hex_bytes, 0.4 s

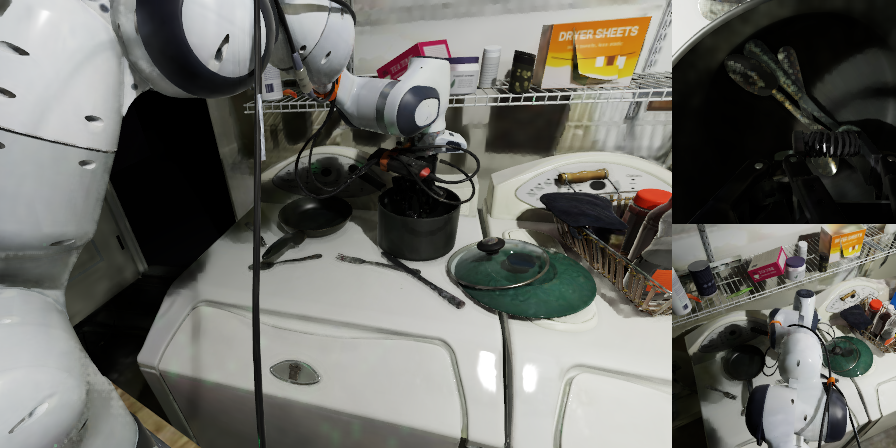R 164 396 691, -2 100 2, -62 -3 78, 36. Camera 460, -3 50 86, 100 6 0

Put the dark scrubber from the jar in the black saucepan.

8027FF7F77F08058055B1
